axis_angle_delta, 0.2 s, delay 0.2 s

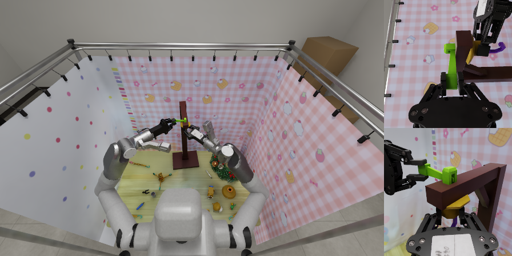R 467 -1 564, 62 78 12, 78 -62 0, 26. L 454 64 619, 65 -76 -1, -1 0 -100, 17. Camera -113 -31 1173, 69 0 -72, 0 -100 1

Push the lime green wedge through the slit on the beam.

right position: -0.1 0.2 -0.1; rotation: -0.43 0.10 0.90 0.3; gripper: 1.4
left position: 0.1 -1.2 0.1; rotation: -0.74 -0.55 -0.39 0.2; gripper: 0.3
